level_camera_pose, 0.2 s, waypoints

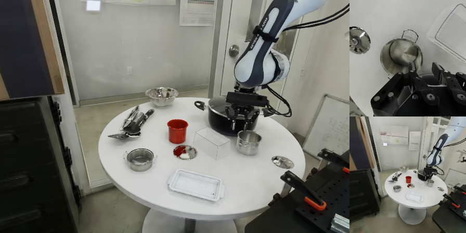R 276 426 748, 1 100 -1, -94 2 35, 40. Camera 519, 1 45 89, 100 -2 0
R569606437501600499406502535040

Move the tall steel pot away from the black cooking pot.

R569605435500600499407501537040
